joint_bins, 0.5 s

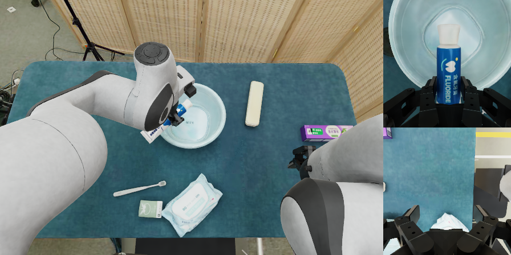R joints 0 -40 1 -154 0 112 44, 324 -246 293, -4 -1 -100, -100 -3 4, 85. L joints -9 13 -8 -123 0 138 -16, 544 82 150, 1 -3 -100, -71 -70 1, 36. Camera 241 3 856, 36 1 -93, 5 -100 1

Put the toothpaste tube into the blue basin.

128 128 128 128 128 128 128 255 116 149 129 159 132 117 99 0
